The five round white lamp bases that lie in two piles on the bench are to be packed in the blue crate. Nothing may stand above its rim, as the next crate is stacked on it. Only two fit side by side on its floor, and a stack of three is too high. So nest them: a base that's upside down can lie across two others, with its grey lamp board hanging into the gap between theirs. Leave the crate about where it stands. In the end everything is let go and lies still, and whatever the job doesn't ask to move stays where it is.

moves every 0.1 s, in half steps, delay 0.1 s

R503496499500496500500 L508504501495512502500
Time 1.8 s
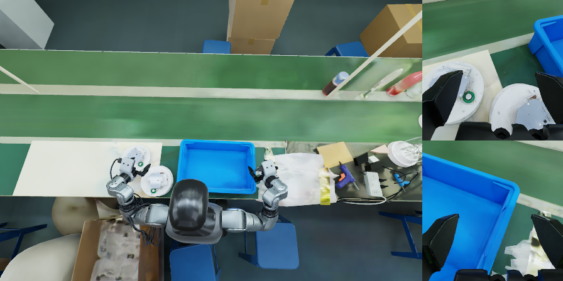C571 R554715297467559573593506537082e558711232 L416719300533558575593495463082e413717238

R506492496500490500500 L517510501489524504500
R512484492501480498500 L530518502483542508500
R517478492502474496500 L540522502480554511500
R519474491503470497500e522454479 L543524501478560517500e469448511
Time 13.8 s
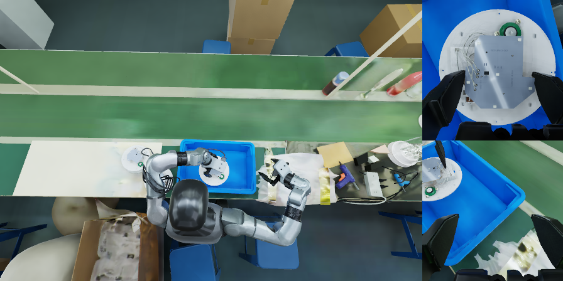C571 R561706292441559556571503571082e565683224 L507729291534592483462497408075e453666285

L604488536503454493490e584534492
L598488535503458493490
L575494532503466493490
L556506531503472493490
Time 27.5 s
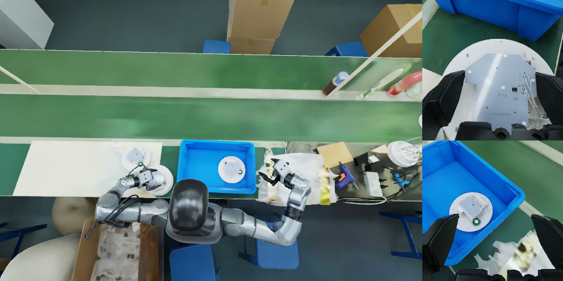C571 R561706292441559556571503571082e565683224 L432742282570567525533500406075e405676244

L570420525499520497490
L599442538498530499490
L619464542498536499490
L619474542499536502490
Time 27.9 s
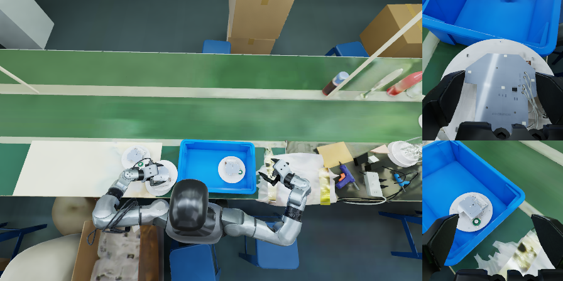C571 R561706292441559556571503571082e565683224 L445730287573566514520499402075e406673242

L620480540501534503490
L619482542503530503490
L619484536503526503490
L619486532502524501490
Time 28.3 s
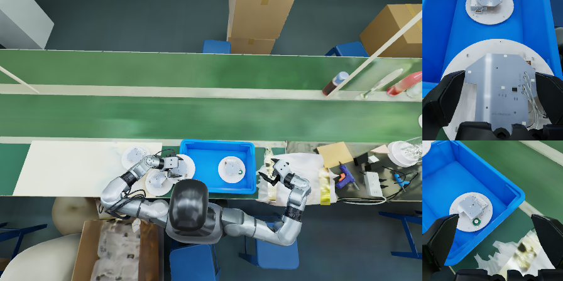C571 R561706292441559556571503571082e565683224 L465728292574567498499499400075e406679256

L618490529502520501490e561544600
L619490527504518502490e578544592
L620490525506516501490
L620488525510514502490
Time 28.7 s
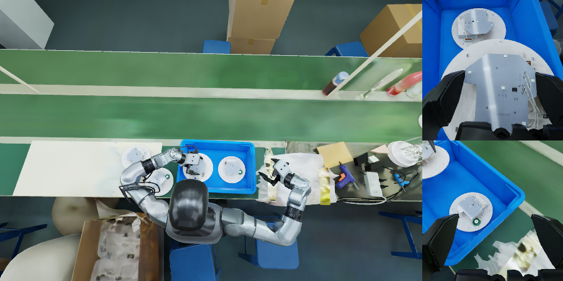C571 R561706292441559556571503571082e565683224 L491729294572567481479495402075e420688277

L623494518509512499490
L623498513506512501490
L621500513506510501490
L622498511506510501490
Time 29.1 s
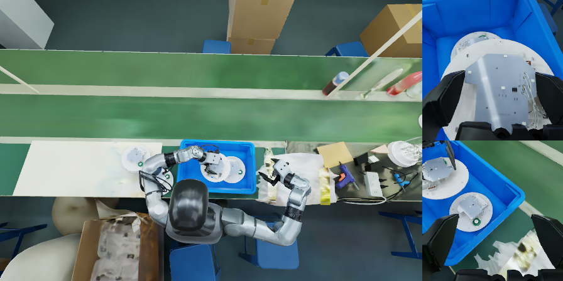C571 R561706292441559556571503571082e565683224 L514730294569568475469496405075e440692287

L613498511507510499490e618508498
L603496514507508499490e614506483
L571490517508504497490
L544486519507502499490
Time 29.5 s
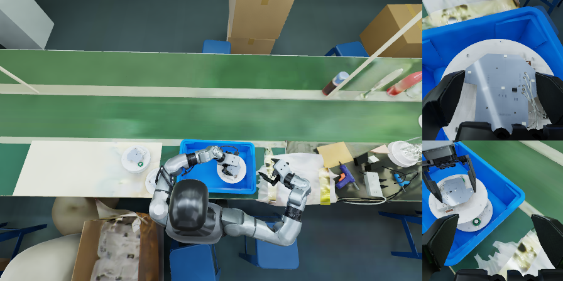C571 R561706292441559556571503571082e565683224 L533732292566569470462496408075e460694287

L522484516506500496490
L514484508504502495490
L507484503504502495490
L506484502
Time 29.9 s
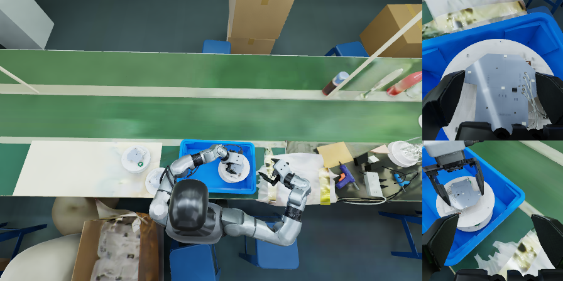C571 R561706292441559556571503571082e565683224 L537732295566569471463497407075e466693285

L507484499
L507484499
L506484501
L507484499
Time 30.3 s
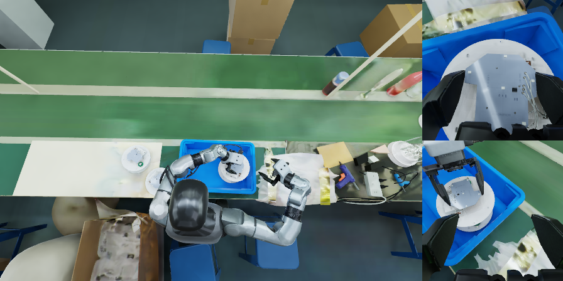C571 R561706292441559556571503571082e565683224 L537732294566569471462497407075e466693285

L506484501
L506484501
L506484501
L506484501
L506484501
L506484501
L506484501
L506484501
L506488501
L506488502
L506488502
L506488501
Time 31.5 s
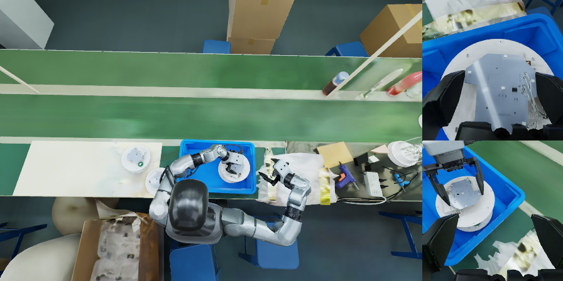C571 R561706292441559556571503571082e565683224 L537732294567569471462497407075e466693285

L506488501
L506488501
L507488499
L506488501
L507488499
L504506500
L504526500
L504546502
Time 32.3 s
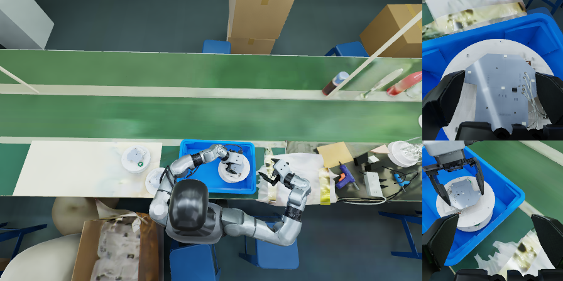C571 R561706292441559556571503571082e565683224 L537733294567568471462497407075e466694285

L503554503505504498490
L503544503505504498490
L503532503507502499490
L504520502
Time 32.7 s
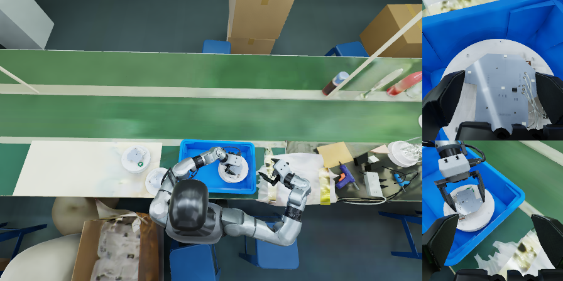C571 R561706292441559556571503571082e565683224 L537742295567568471462498407075e467699283

L504516500
L506508501
L504500500
L505496498503504499514
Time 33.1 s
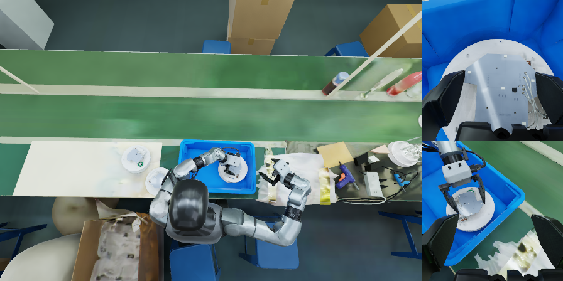C571 R561706292441559556571503571082e565683224 L536746295567569472463499407075e468701282

L506494496501504498507
L503494499503504499505
L503496499
L503496497
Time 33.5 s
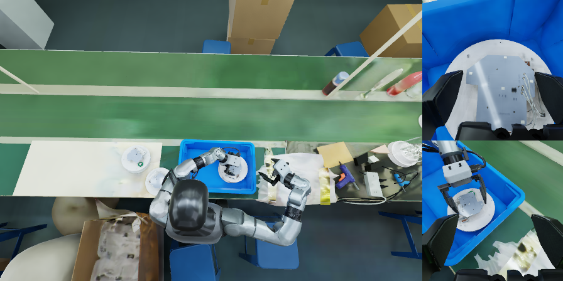C571 R561706292441559556571503571082e565683224 L537746295568568472462499407081e468701282

L503496499
L501466498
L499436497
L466424498504506511500
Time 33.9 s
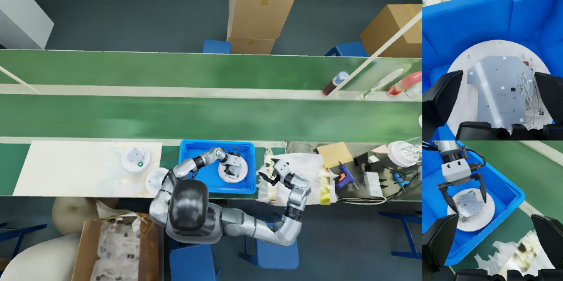C571 R561706292441559556571503571082e565683224 L536743296567569472461500408081e467699283

L435428500505510519500
L402454499509516530500
L388476498510520533500
L377492502513520536500e431474509
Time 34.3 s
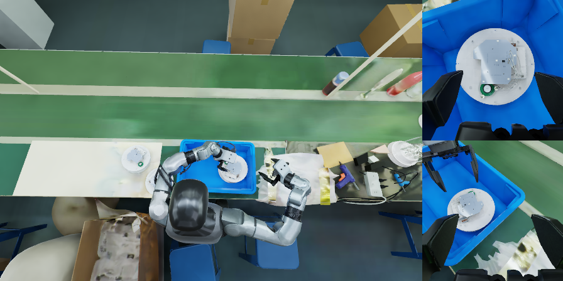C571 R561706292441559556571503571082e565683224 L523733299557578474458500409081e457691288

L377494504515520537500e432476501
L378492511518518534500
L377490513519518532500
L375494512519518532500
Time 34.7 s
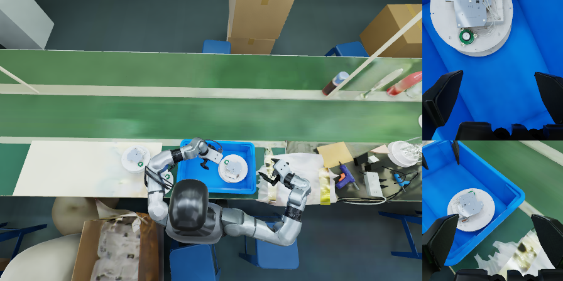C571 R561706292441559556571503571082e565683224 L500732301536590475450496413081e444686288

L376496510519518532500
L375498512517514531500
L377500513518514529500
L376500514516512529500
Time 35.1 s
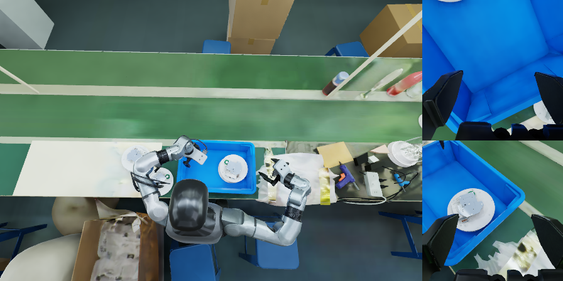C571 R561706292441559556571503571082e565683224 L479732303519596481445495416081e432681285

L376500514517512527500
L376502516515510526500
L376504516515510526500
L376508516514508523500
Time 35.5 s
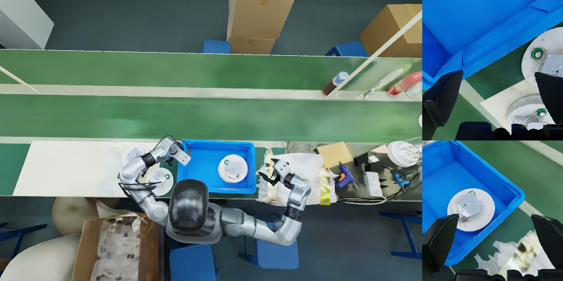C571 R561706292441559556571503571082e565683224 L453733306501600491443493418081e420678277

L372510515514506523500
L372512515512504523500
L373510517512502523500
L371512517511502520500
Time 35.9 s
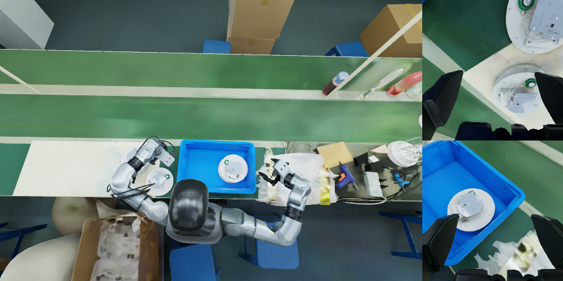C571 R561706292441559556571503571082e565683224 L430735307487599497443490419081e413678269

L369510516513500521500
L381510514511500520500
L394508513510500517500
L424504509505500513500
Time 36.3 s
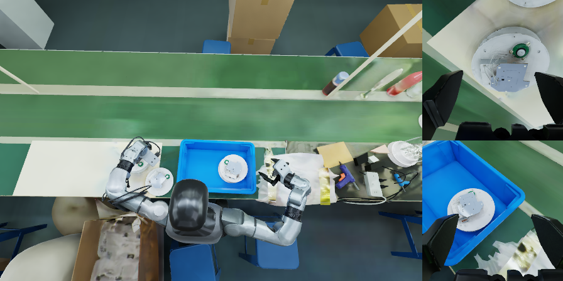C571 R561706292441559556571503571082e565683224 L408737310476597504444489418081e410678264

L447502506503500508500
L475500502
L488500502
L495500502
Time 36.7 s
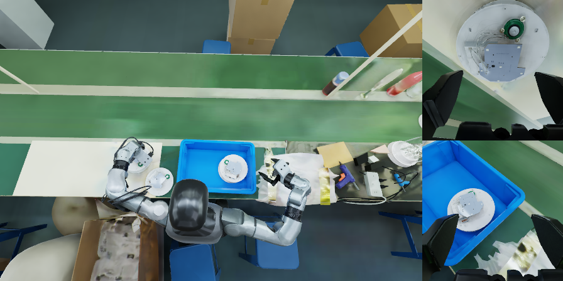C571 R561706292441559556571503571082e565683224 L401738311473596505444489418081e410679264

L495498502
L495498502
hold
hold
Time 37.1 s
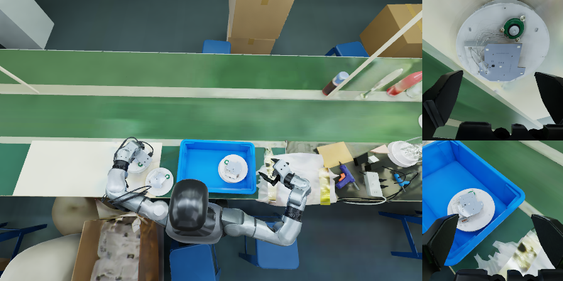C571 R561706292441559556571503571082e565683224 L400738311473596506444489418081e410679264

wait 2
L493518495501496503500
L491538490502496505500
L484544491502496505500
L479538498
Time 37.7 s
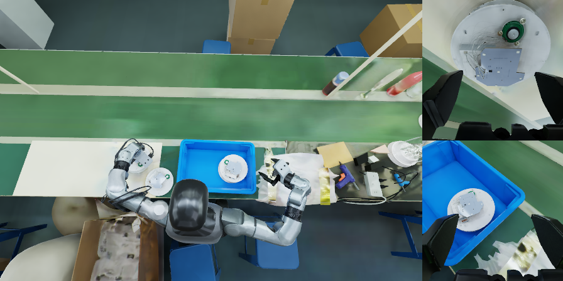C571 R561706292441559556571503571082e565683224 L399742310471596505445488417081e410680264

L475524507
L474516510
L473512512
L469512511
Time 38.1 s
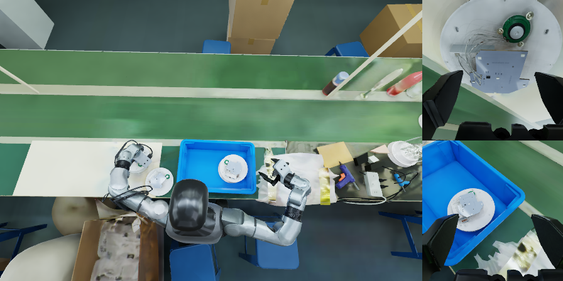C571 R561706292441559556571503571082e565683224 L396747311470595506446488417081e410682266

L469512511
L470510509
L479506504
L485500500
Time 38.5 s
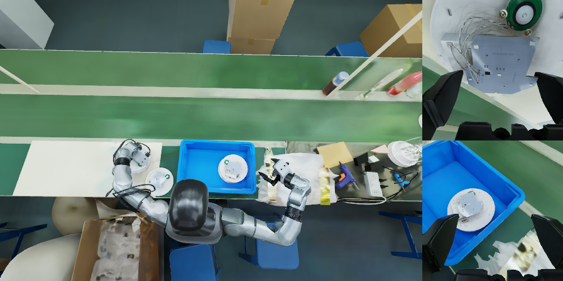C571 R561706292442559556571503571082e565683224 L392749313471595507445489417081e412685270

L491500496499498502481
L495500496499498502481
L495502496499498502487
L497502497499500502487
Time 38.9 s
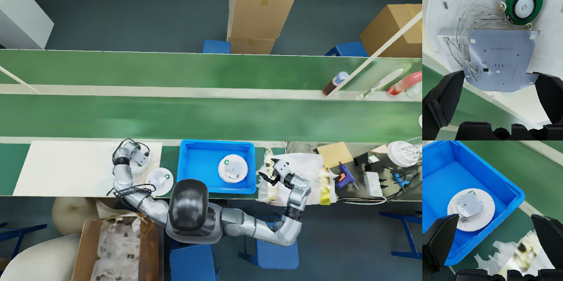C571 R561706292442559556571503571082e565683224 L391749314470595507446489417076e413685270

L497502497500500500487
L495502496
L495502496
L495502496
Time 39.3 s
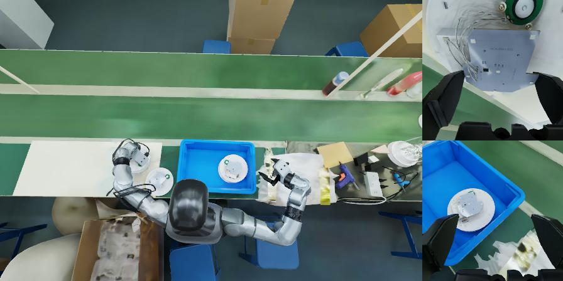C571 R561706292442559556571503571082e565683224 L391749314470595507446489417076e413685270

L495502496
L495500496
L495500496
L495502496
L495502496
L495500496
L495500496
L495500496
L495502496
L495502496
L495500496
L495500496
L495502496
L495502496
L495500496
L495500496
L495502496
L495500496
L495500496
L495502496
L495502496
L495500496
L498470495
L500440496
L525416498
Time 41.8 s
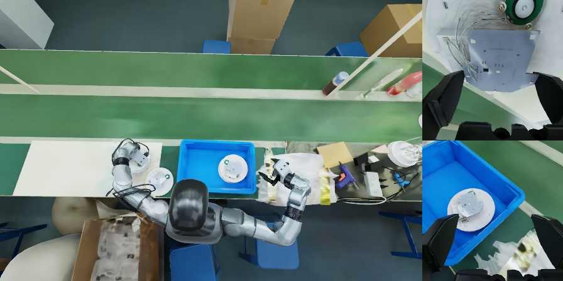C571 R561706292442559556571503571082e565683224 L391746313470595507446489417076e412684269

L551412498499502497490
L583436499501504494490
L600460499502504494490
L617474496502506494490
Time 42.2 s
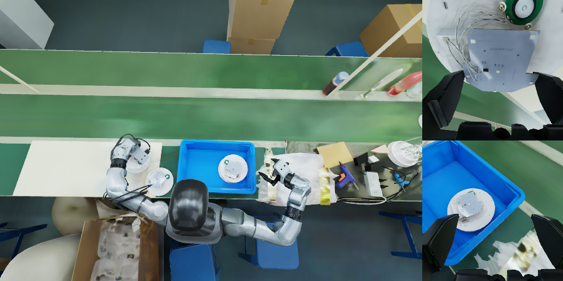C571 R561706292442559556571503571082e565683224 L399732313470595508445489417076e410677265

L623474496505506493490
L631478493505508493490
L637482491505510493490
L641486486503512493490
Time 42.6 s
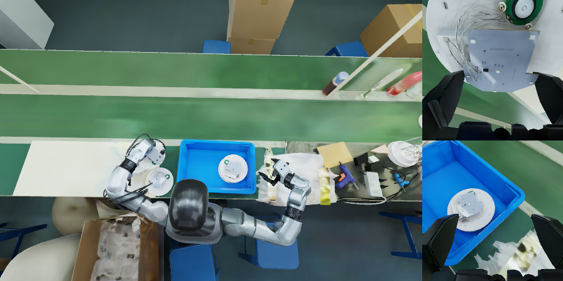C571 R561706292442559556571503571082e565683224 L420729313472595511440492420076e412676266

L639488481503512493490
L638492478503514493490
L636496478505514493490
L633500474505514493490
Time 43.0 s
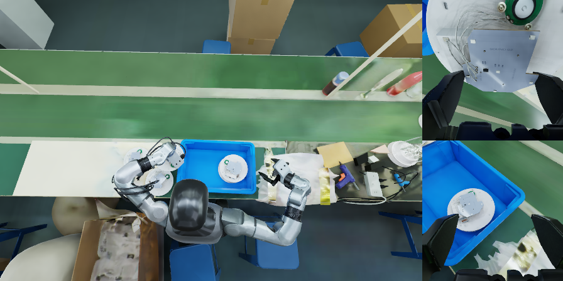C571 R561706292442559556571503571082e565683224 L446728310477596515432495427076e419675275

L631500474505514493490
L628500475505514493490
L627502478505514493490
L601506482502510494490e593488522
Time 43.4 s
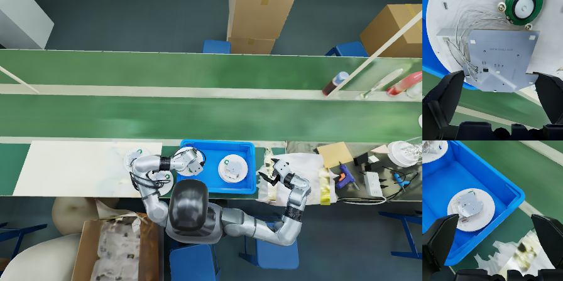C571 R561706292442559556571503571082e565683224 L468729305481596519424498436075e433676285

L578510490502506494490e574486510
L537508496
L513504499
L500496504
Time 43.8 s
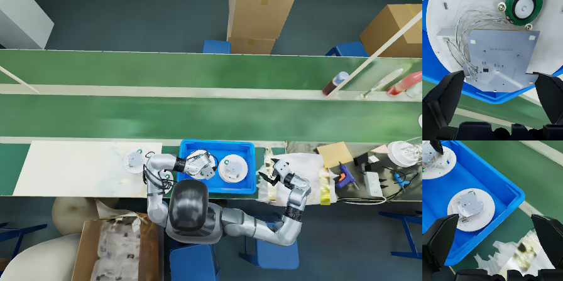C571 R561706292442559556571503571082e565683224 L484731301485597521419500441075e447675288

L501496503
L501496503
L502496501
L502494501
L502494501
L502496501
L502496501
L502496501
L502496501
L502496501
L502496501
hold
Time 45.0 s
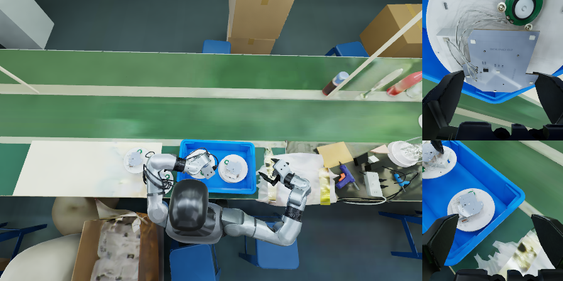C571 R561706292442559556571503571082e565683224 L483731302485597521420500440075e447675288

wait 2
L500518500
L500538500
L497560501
L498568506
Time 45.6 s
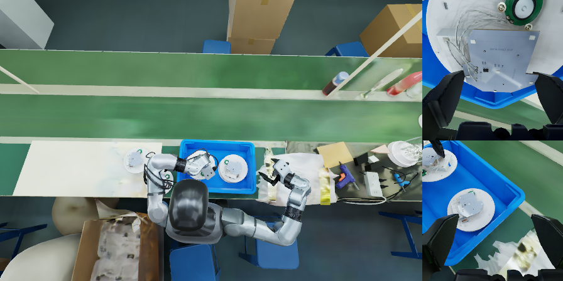C571 R561706292442559556571503571082e565683224 L484735301485597520420500440075e448678288

L499572508
L499574508e514542502
L497562507
L495552507
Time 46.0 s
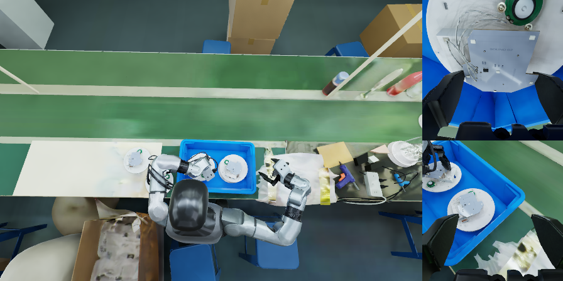C571 R561706292442559556571503571082e565683224 L484748301486597520420500441075e450685289

L495540502
L498530504
L500516504
L498508504
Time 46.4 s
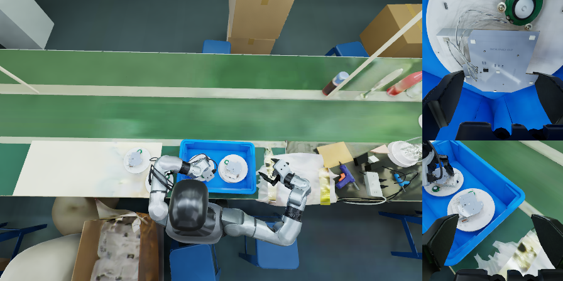C571 R561706292442559556571503571082e565683224 L483755302485597520420500440075e451689289

L499502502502502501514
L500502500502502501507
L499502502502500501505
hold
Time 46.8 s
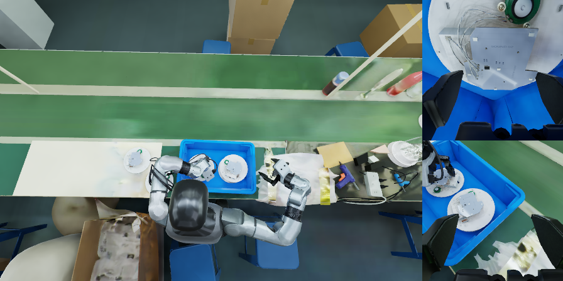C571 R561706292442559556571503571082e565683224 L483755302485597521420501440081e451690289

hold
hold
L498478499
L498452499
L499422497
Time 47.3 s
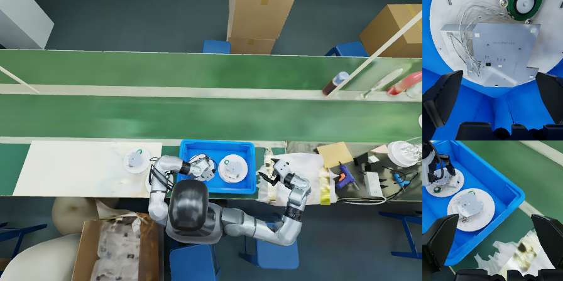C571 R561706292442559556571503571082e565683224 L483753303485596522420502440081e451688289

L499410493497502501500
L470420494498516504500
L443436495502532505500
L422466495506544507500
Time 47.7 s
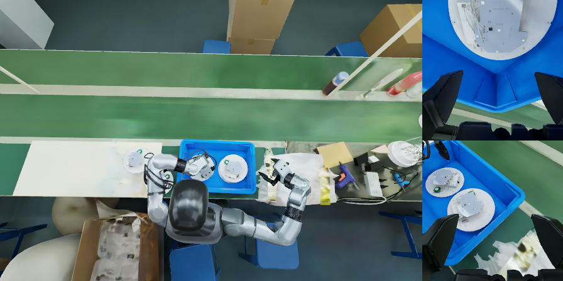C571 R561706292442559556571503571082e565683224 L480738304485596525418503443081e445678288

L418488493508552508500
L419504496509552508500
L420508498510550507500
L425512498508548506500
